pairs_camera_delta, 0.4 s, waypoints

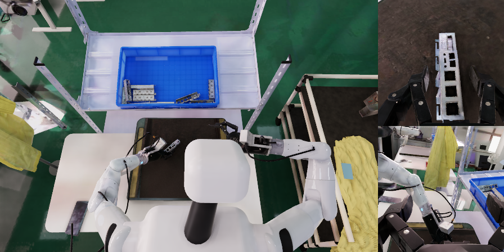R 67 47 932, -98 -11 15, 15 -95 26, 94. L -111 130 1430, 55 -17 82, 67 68 -31, 56. Camera 1414, 0 -42 -91

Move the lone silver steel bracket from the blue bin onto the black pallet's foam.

L: position x=-11 y=-16 z=-59 rotation rx=+0.1 ry=+0.1 rz=+0.1 grip=+1
